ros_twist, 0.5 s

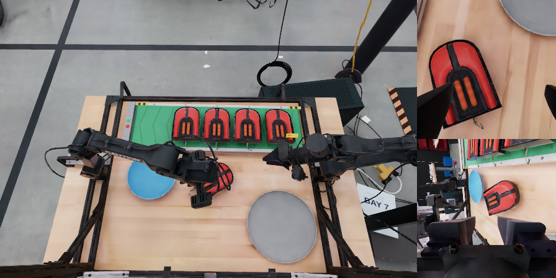R -4 -199 203, 1 86 -50, -1 -50 -86, 36. L -86 5 201, 1 -47 -88, -99 -13 6, 79. Camera -299 3 1034, 41 1 -91, 1 -100 0

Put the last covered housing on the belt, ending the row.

right_twist: {linear: {x: 0.000, y: 0.000, z: 0.000}, angular: {x: 0.00, y: 0.00, z: 0.00}}
right_gripper: {position: 0.036}
left_twist: {linear: {x: 0.012, y: 0.057, z: -0.108}, angular: {x: -0.18, y: -0.80, z: -0.66}}
left_gripper: {position: 0.080}
